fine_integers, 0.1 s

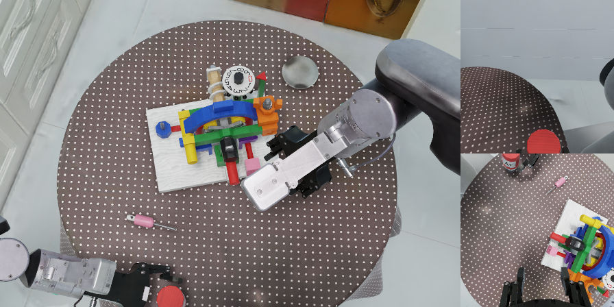R 391 -67 222, -5 38 -92, 76 61 21, 50. L 220 98 62, -11 -87 -48, -99 13 0, 57. Camera 123 -6 1075, 32 2 -95, 6 -100 0
39102,-6719,22184,-11980,-26298,-4914,5015,21967,9752,6246,14467,-16431,8637,5698

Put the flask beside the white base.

39108,-6699,22194,-11981,-26302,-4901,5085,21875,9311,5961,14466,-16427,8607,5330
